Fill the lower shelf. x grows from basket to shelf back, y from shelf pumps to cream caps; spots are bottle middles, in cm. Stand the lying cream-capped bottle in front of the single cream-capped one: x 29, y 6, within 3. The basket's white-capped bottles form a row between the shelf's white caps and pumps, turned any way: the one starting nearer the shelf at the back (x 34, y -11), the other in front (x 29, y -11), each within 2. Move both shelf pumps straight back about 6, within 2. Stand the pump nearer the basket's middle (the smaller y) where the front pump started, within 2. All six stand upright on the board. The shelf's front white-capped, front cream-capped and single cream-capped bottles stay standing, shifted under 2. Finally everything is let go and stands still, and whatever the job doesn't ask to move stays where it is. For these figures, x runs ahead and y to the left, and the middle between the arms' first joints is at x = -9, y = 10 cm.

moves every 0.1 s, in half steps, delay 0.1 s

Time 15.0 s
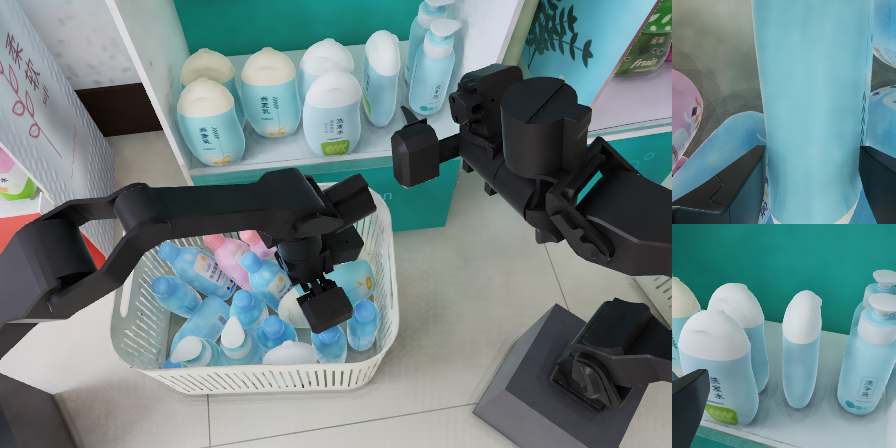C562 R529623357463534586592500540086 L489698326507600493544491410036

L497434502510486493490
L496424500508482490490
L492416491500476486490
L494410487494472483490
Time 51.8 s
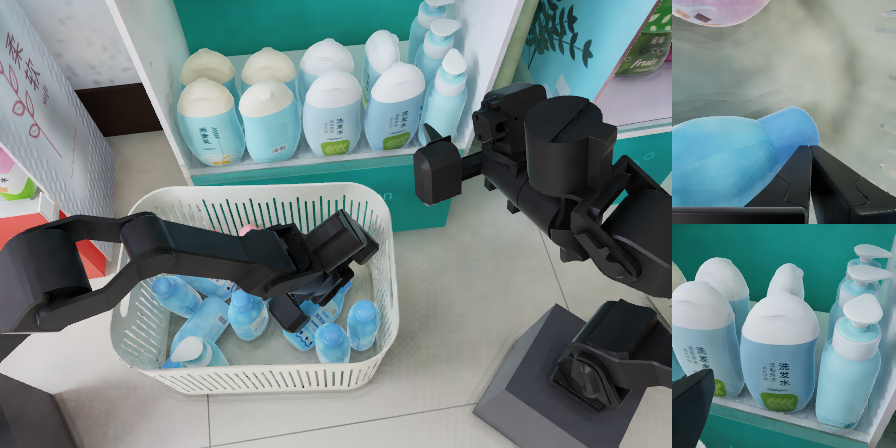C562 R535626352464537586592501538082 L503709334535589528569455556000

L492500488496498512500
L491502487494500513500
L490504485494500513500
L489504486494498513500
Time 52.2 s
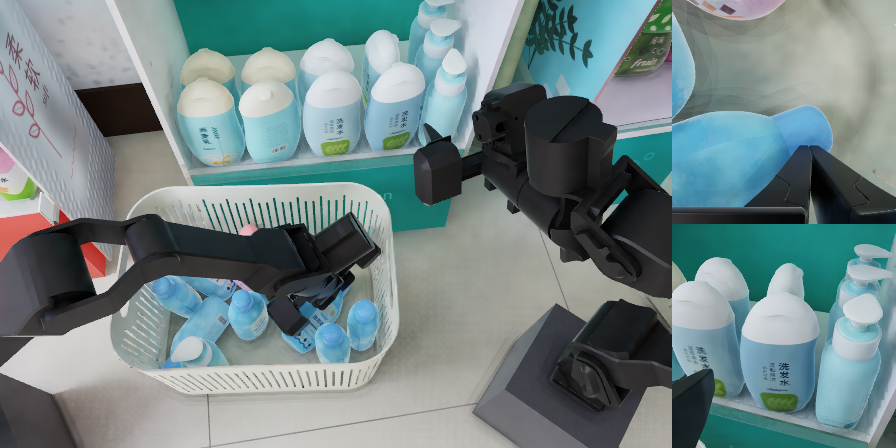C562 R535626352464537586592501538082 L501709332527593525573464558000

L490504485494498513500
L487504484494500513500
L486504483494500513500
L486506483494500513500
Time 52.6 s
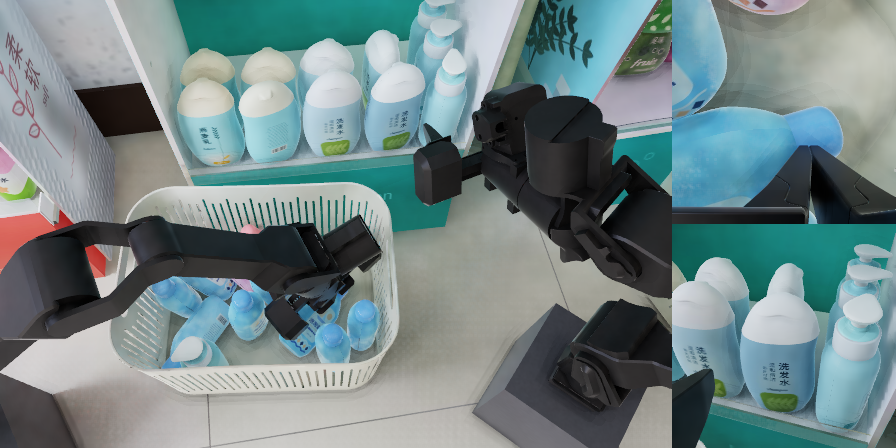C562 R535626352464537586592501538082 L499709330519596522574471560000

L487506480494500513500
L487506480491500513500
L486506478491500513500
L484506479491500513500
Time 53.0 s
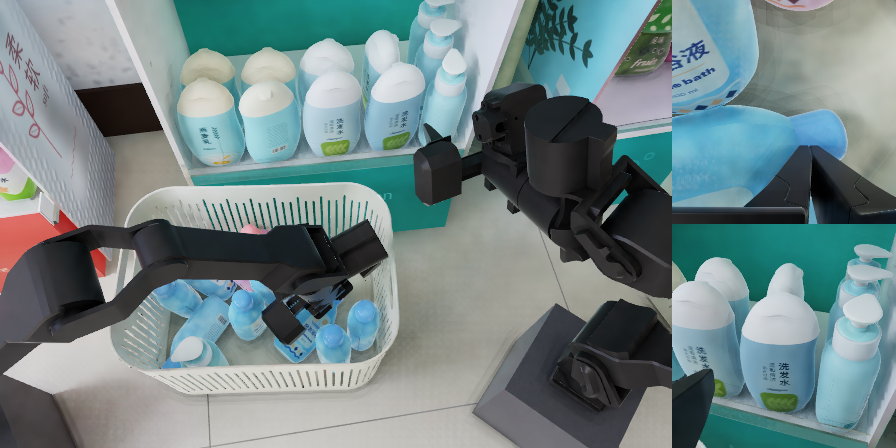C562 R535626352464537586592501538082 L497709327511598518576480562000

L484506479491500513500
L484506479491500513500
L490506485495500508500
L495506492
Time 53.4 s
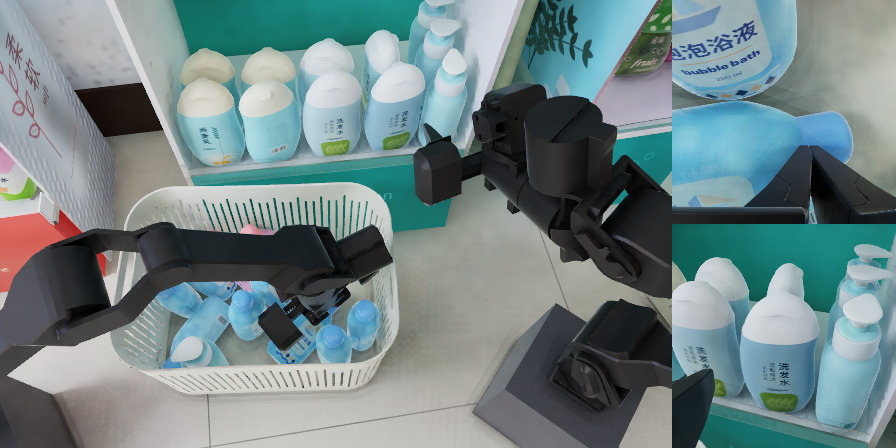C562 R535626352464537586592501538082 L495709323504599514577488562000

L495494496
L494484499
L485466491500510500500
L479450485502518496500
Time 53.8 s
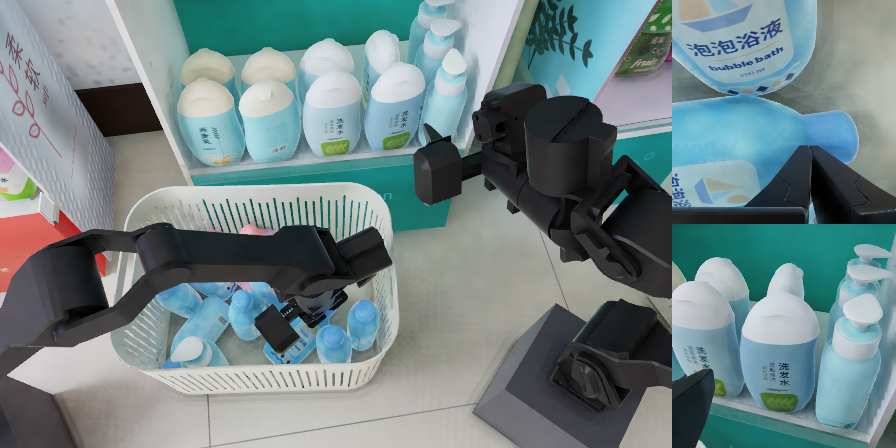C562 R535626352464537586592501538082 L493706322504599513578489561000

L464428478506536494500
L455410474506548494500
R484520489491490494500 L441396471513566491500
R464534481484480489500 L430390469518576488500
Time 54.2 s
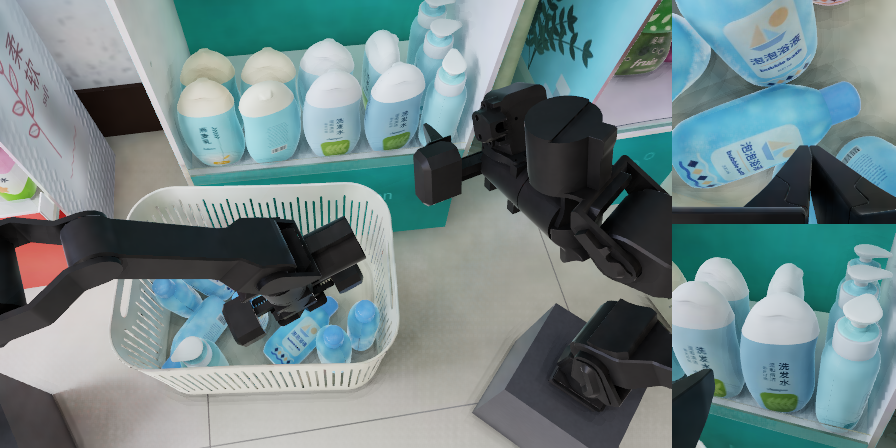C562 R535626352464538585592500539082 L486691318512598514591484539000

R440558465473470484500 L419394467526580485535
R425570458465464480500 L417396468530578483535
R413584449460460476500 L415398467537576483540
R408592445457458473500 L413396468541576486540
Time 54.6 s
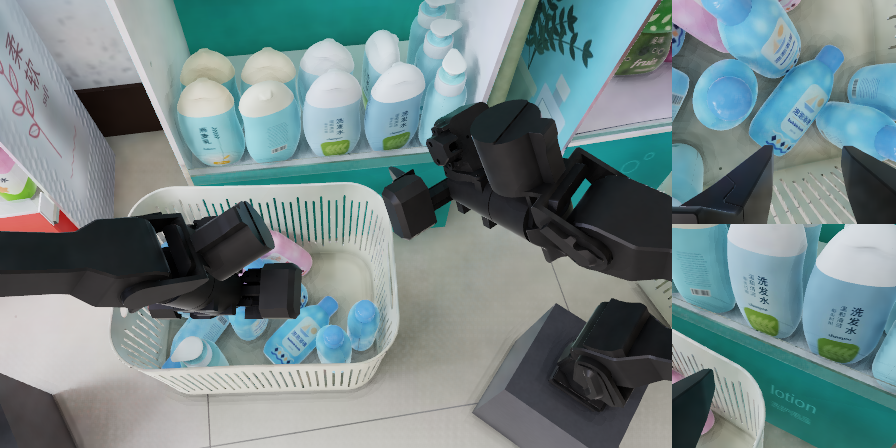C562 R520640344453562563580500560082 L468667311535591521592471476044

R405594442454458473500 L410398468547572489540
R408592445453462471500 L408398469552570488524
R408594443453466471500 L417406468551562491500
R408594443453468471500 L423414473552554495500
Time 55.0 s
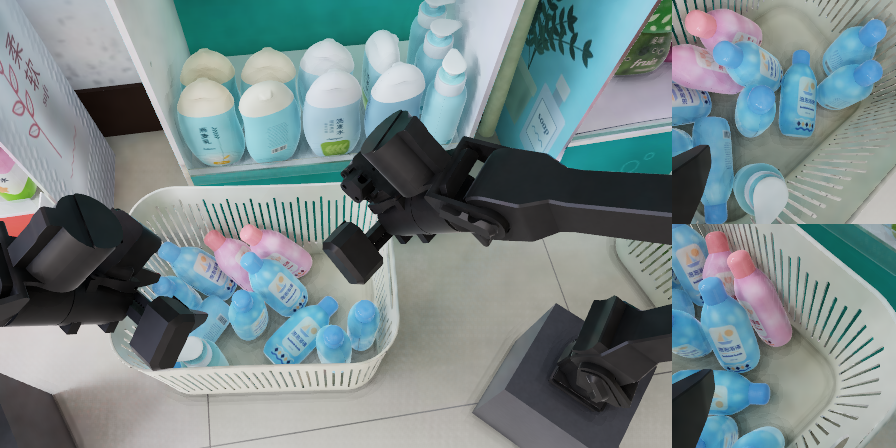C562 R504657334455584531564507576082 L453648306552581529570479432085

R421604444449476473500 L440432477543540496500
R429606446449482476500 L450446482537530498500
R454608454449494483500 L474474489519516500500
R471606459449502488500 L491492497506504501500
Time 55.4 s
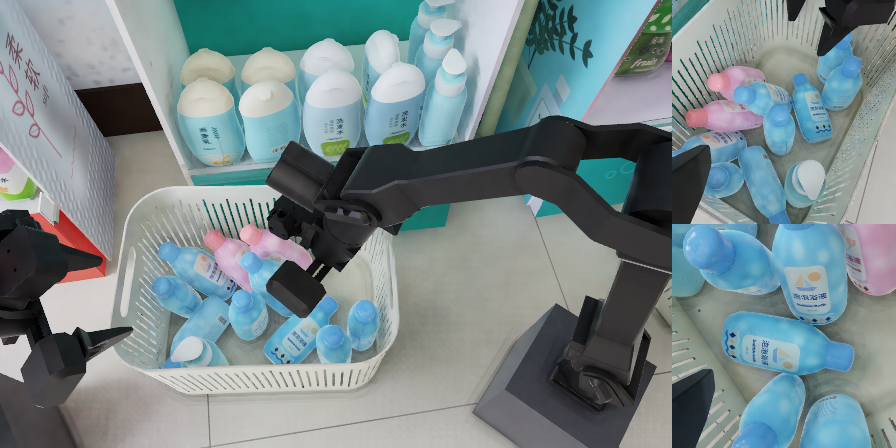C562 R489680322471595489555526580082 L440635302562570535548501412085

R492588469457510492500
R502570477466512496500
R504536488483508499500
R502512496494502499500
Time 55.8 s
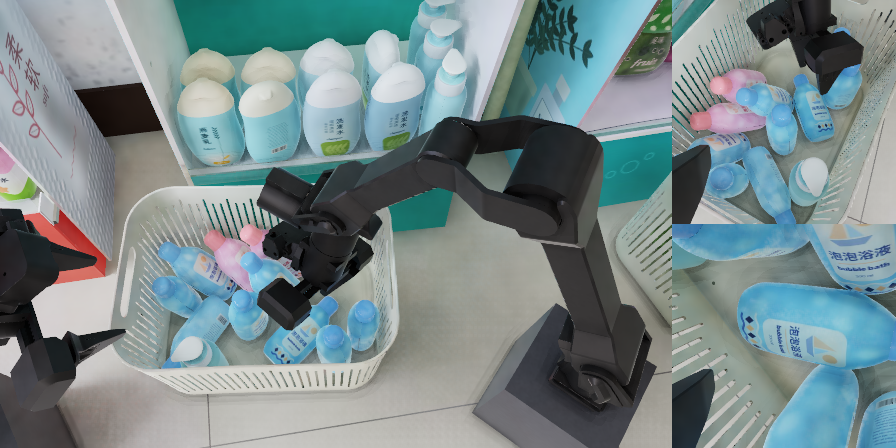C562 R489694317473591469562541567082 L441635301562570535548500413085

hold
hold
hold
hold
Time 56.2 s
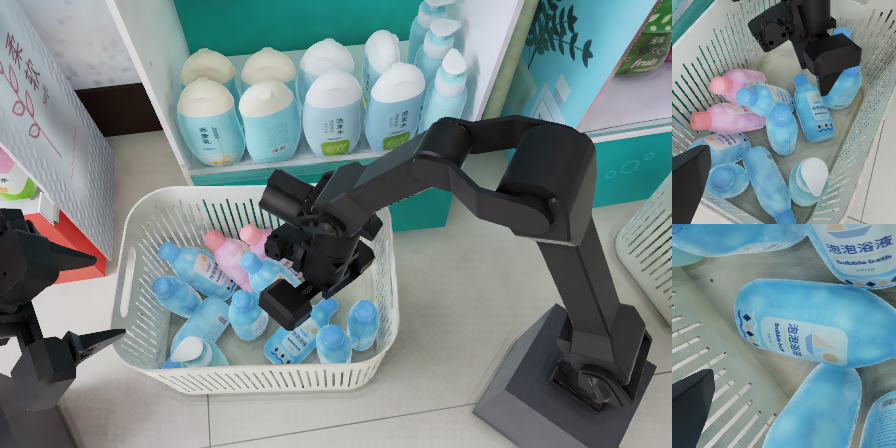C562 R488694317473591469562541567082 L441635301562570535548500413085

R509520506502496496500
R519536514506494494500
R521546515506490491500
R518544510505490492500
R512542507504490495500
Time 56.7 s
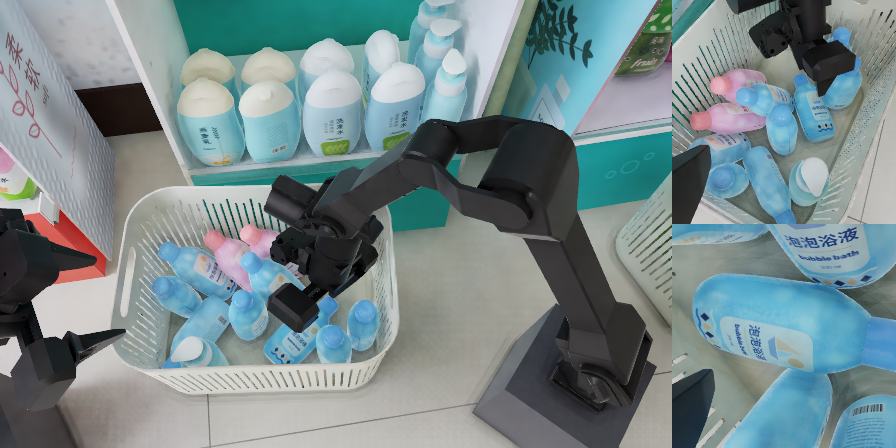C562 R492701319478593471560536571082 L441635301562570535548500413085

R509540506504492495500
R505538504502494496500
R503534501
R499520498500502500500
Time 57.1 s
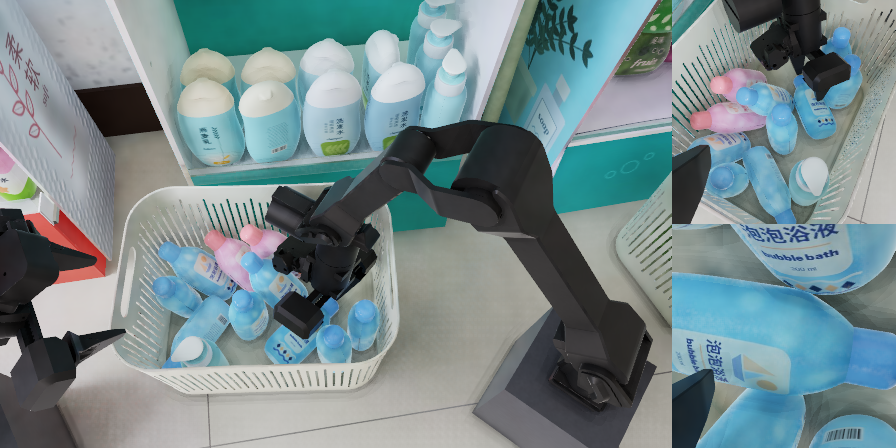C562 R493709320482594472557533575082 L441635301562570535548500413085

R496506493498504501500
R496506491497504502500
R495506489495506503500
R494506487495506503500
